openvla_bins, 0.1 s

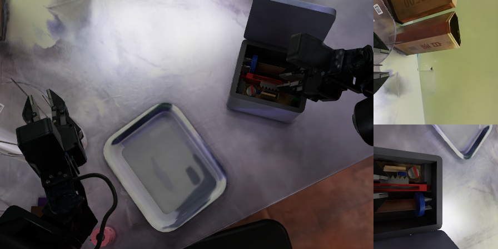R 204 -85 925, -51 3 86, 25 -95 18, 17. L -234 -34 748, -36 -77 53, 93 -33 16, 24. Camera 1006, 0 -19 -98

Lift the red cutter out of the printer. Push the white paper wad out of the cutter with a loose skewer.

128 128 129 128 128 128 44 128 127 129 128 128 128 56
